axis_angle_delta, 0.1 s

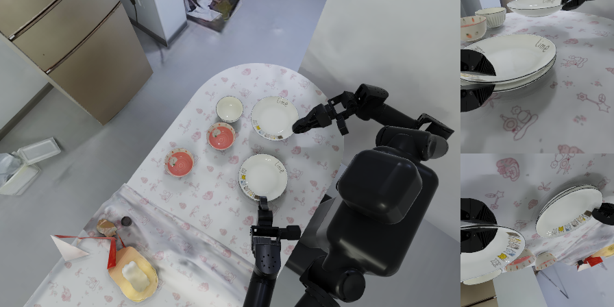R 313 -226 87, 53 71 -45, 64 1 77, 5. L 274 96 50, 39 -64 -66, -32 58 -75, 11. Camera 285 313 1278, 16 -24 -96, -84 -55 0

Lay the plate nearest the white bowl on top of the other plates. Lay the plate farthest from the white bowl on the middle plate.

right position: -0.5 0.8 -0.2; rotation: -0.19 0.26 0.95 1.6; gripper: 0.0
left position: -0.5 0.8 0.1; rotation: 0.19 0.90 0.38 0.6; gripper: 2.0
